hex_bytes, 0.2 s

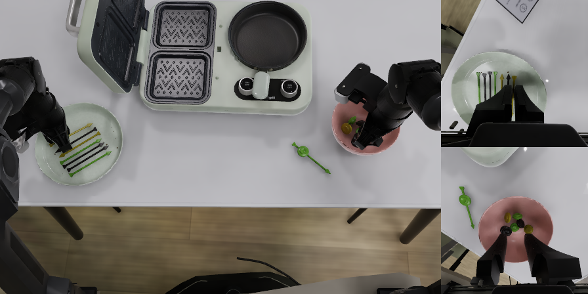R 259 801 323, -1 100 8, 67 -5 74, 31. L -359 829 327, -6 99 -12, -55 7 83, 2. Camera 857, -4 94 34, 100 4 0

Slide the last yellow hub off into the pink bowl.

8068078058008008009C68078037FF800800800D33
